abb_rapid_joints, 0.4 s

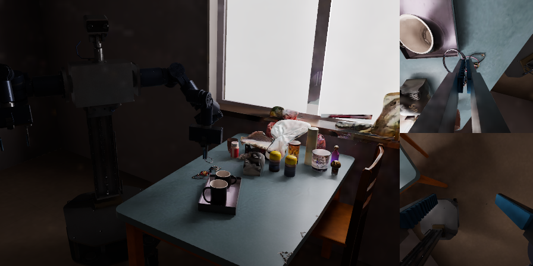R joints 166 -58 58 129 93 -135 -94, 379 -419 318, 28 2 -96, -2 -100 -3, 92. L joints -122 -66 127 -113 -46 122 -10, 458 410 146, -5 0 -100, -66 -75 4, 4. Torso joints 557. Base. Camera 1915 -303 862, -85 40 -34, 43 90 0
T_ROB_R: MoveAbsJ [165.7,-57.7,58.2,128.6,92.9,-135.4,-94.5], vmax, fine, tool0;
T_ROB_R: g_MoveTo 91.6;
T_ROB_L: MoveAbsJ [-122.0,-66.3,126.8,-112.8,-45.8,121.9,-10.3], vmax, fine, tool0;
T_ROB_L: g_MoveTo 4.2;
Set_torso [556.8];
Set_base [0.0,0.0,0.0];

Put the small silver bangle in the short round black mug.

T_ROB_L: MoveAbsJ [-120.2,-70.5,106.5,-102.9,-41.9,113.7,-31.4], vmax, fine, tool0;
T_ROB_L: g_MoveTo 0.0;
